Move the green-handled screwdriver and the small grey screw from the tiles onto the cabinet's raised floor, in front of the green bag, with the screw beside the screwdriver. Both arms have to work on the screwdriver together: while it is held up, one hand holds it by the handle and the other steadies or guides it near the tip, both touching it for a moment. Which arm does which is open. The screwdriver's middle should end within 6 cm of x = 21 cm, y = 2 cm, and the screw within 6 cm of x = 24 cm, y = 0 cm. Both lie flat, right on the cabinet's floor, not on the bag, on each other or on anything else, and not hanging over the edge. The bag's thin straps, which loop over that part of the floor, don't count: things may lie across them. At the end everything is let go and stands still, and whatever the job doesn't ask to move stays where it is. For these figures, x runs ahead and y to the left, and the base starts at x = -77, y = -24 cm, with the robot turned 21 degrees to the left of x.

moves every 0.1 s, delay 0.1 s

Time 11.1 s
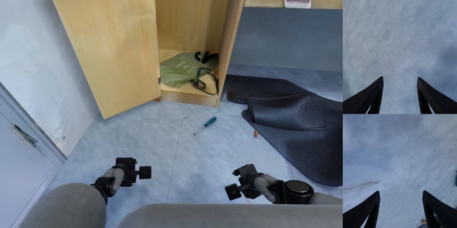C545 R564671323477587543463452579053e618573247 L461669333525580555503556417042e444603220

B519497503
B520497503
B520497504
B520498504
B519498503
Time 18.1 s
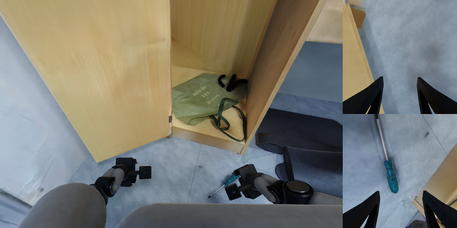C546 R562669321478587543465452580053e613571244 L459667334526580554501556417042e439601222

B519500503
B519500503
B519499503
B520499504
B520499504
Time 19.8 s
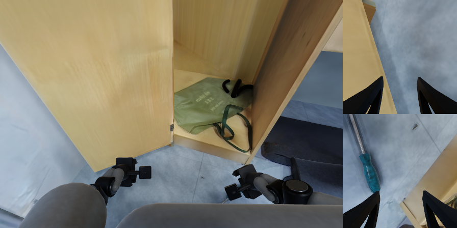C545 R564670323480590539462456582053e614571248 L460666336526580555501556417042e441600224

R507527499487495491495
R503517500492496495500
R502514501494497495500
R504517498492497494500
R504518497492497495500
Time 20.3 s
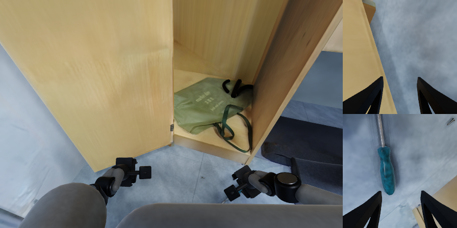C545 R568681323491597522453476585048e610577252 L460666336526580555501556417042e441600224

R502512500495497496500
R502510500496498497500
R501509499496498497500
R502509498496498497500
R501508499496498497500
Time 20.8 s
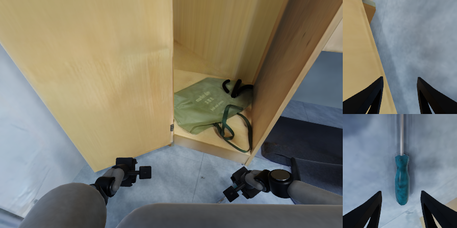C545 R569686322496599513449487585048e606580254 L460666336526580555501556417042e441600224

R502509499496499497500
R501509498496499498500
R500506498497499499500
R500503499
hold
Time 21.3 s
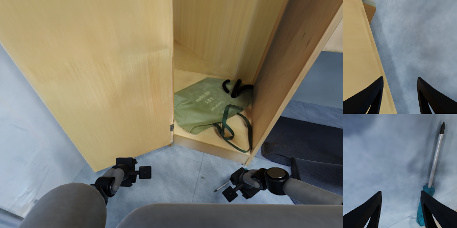C545 R570689322499600507447493585048e604582256 L460666336526580555501556417042e441600224

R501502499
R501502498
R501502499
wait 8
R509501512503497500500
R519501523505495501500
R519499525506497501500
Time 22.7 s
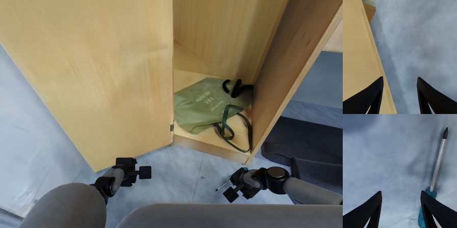C545 R572690323499600507444494582048e604582258 L460666336526580555501556417042e441600223

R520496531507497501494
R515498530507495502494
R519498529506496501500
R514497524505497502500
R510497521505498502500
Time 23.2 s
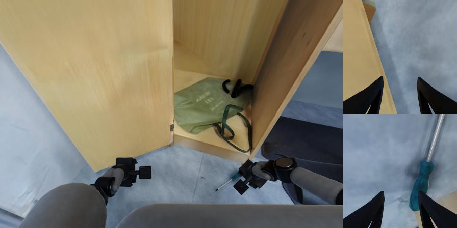C545 R582690334497599515438487577042e603582262 L460666336526580555501556417042e441600223

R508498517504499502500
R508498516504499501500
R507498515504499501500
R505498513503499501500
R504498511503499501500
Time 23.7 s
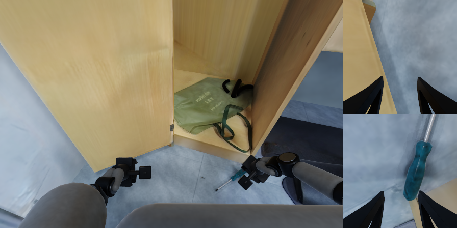C545 R586690339496598518435484574042e601582266 L460666336526580555501556417042e441600223

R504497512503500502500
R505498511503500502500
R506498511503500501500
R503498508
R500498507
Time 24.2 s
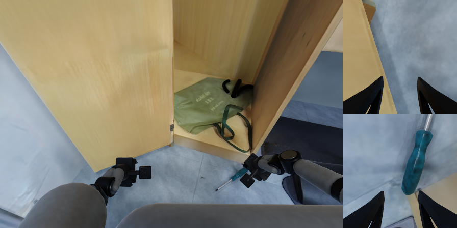C545 R588690342495598520434482573042e600582268 L460666336526580555501556417042e441600223

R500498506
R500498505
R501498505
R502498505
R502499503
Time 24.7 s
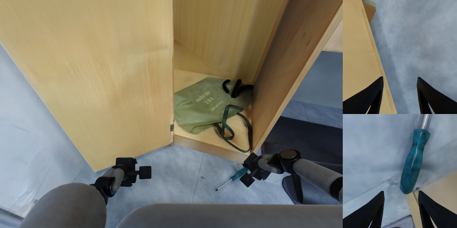C545 R588689343495598521434481573042e600582268 L460666336526580555501556417042e441600223

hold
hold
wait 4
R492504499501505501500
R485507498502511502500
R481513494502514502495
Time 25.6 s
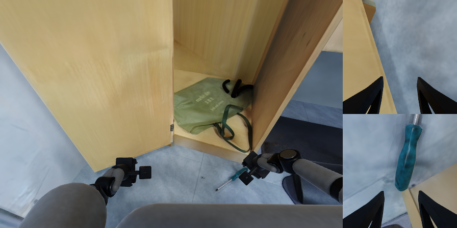C545 R586689345494597525438477575042e600583267 L460666336526580555501556417042e441600223

R483517491500512502495
R486513492499508502500
R492511498499504501500
R499512501
R500512503
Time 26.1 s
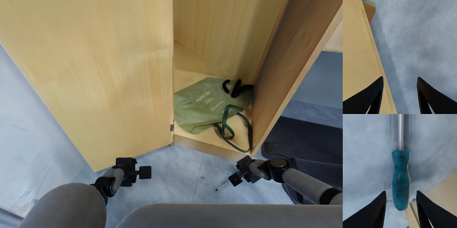C545 R581694343496596526450475583037e597588264 L460666336526580555501556417042e441600223

R497509504
R496507505
R497505504
R498506503
R499507503
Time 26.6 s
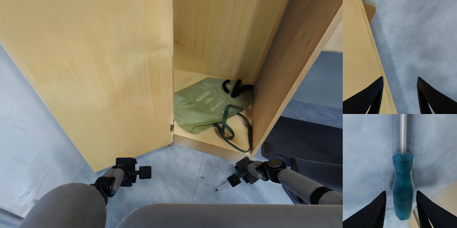C545 R581698344496596526451475583037e593590267 L460666336526580555501556417042e441600223

R499506503
R497503502501499500474
R498501502501499500474
R499501500500500500485
R499502500500500500485
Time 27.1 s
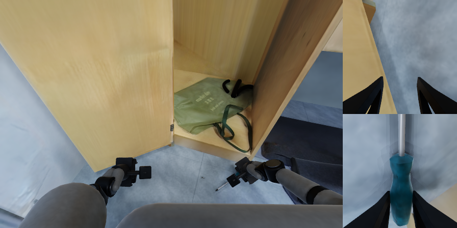C545 R581700345496596527450475583027e592590267 L460666336526580555501556417042e440600224

R500502500500500500485
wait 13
R498489495505500500490 L514499503501504498500
R496478490511500500490 L528496506501508496500
R496479485509504501490 L537494509501511494500
R501488481502509501490 L535494510501511494500
R497491487500509501490 L527496507501509496500
R493488493500510502490 L529497506501509496500
